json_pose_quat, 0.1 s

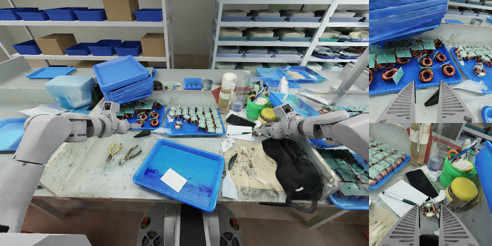R 446 -361 69, 72 9 -69, 33 -92 23, 47. L 463 298 66, 74 -18 -65, -15 -98 9, 59. Base. Camera -109 27 580, 75 1 -66, 1 -100 0
{"right": {"position": [0.446, -0.361, 0.069], "rotation": [0.037, 0.895, 0.203, 0.395], "gripper": 0.047}, "left": {"position": [0.463, 0.298, 0.066], "rotation": [0.073, 0.907, -0.051, 0.412], "gripper": 0.059}, "base": [0.000, 0.000, 0.000]}

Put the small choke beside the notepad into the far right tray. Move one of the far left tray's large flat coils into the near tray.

{"right": {"gripper": 0.049}, "left": {"position": [0.472, 0.298, 0.067], "rotation": [0.070, 0.906, -0.040, 0.415], "gripper": 0.060}}
